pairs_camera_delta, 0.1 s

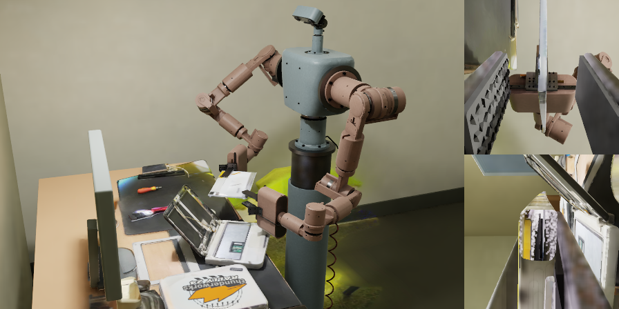R -29 89 1956, -36 32 -87, 1 94 34, 2. L 51 152 1779, -60 -28 75, 0 -94 -34, 34. Camera 873, 0 -94 -34

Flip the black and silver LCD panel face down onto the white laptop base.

R: position x=+1 y=+0 z=-3 rotation rx=+0.1 ry=-1.0 rz=+0.1 grip=-2 | L: position x=+0 y=-1 z=+4 rotation rx=+0.2 ry=+0.1 rz=-0.1 grip=-1
